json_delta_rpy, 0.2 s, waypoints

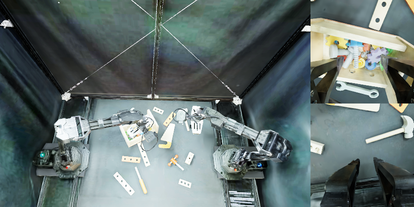R 179 -224 166, 9 11 -99, 99 -8 8, 22. L 159 78 106, 0 1 -100, -66 75 1, 58. Camera -225 26 1227, 45 -3 -89, 1 -100 4

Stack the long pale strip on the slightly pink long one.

{"right": {"position": {"x": 0.2, "y": 0.3, "z": 0.2}, "rotation": {"roll": 0.1, "pitch": 0.0, "yaw": -0.1}, "grip": 0.38}, "left": {"position": {"x": -31.9, "y": -24.2, "z": 10.0}, "rotation": {"roll": -1.0, "pitch": -0.5, "yaw": -5.6}, "grip": 1.00}}
